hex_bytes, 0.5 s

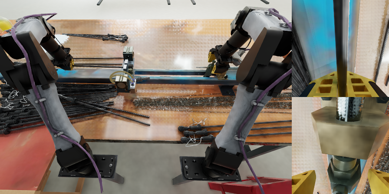R 327 417 508, -19 97 17, 2 17 -98, 63. L -405 439 536, 1 97 23, 5 -23 97, 6. Camera 551, -1 80 61, 100 1 0

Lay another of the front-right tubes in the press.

8008008008008008004FF7E87D289E8038077FEFFF
